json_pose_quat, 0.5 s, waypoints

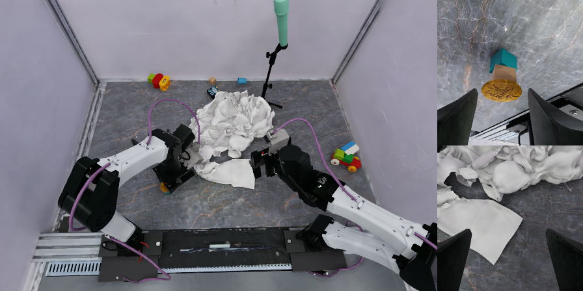R 243 -130 166, 81 37 -45, 42 -91 1, 85. L 191 198 63, -1 1 -100, -79 -62 0, 57. Camera -144 43 902, 51 -3 -86, -3 -100 2
{"right": {"position": [0.243, -0.130, 0.166], "rotation": [0.109, -0.829, -0.188, -0.515], "gripper": 0.085}, "left": {"position": [0.191, 0.198, 0.063], "rotation": [0.004, -0.899, 0.438, 0.008], "gripper": 0.057}}

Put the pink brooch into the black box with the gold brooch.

{"right": {"gripper": 0.086}, "left": {"position": [0.225, 0.190, 0.092], "rotation": [0.004, -0.867, 0.499, 0.005], "gripper": 0.058}}
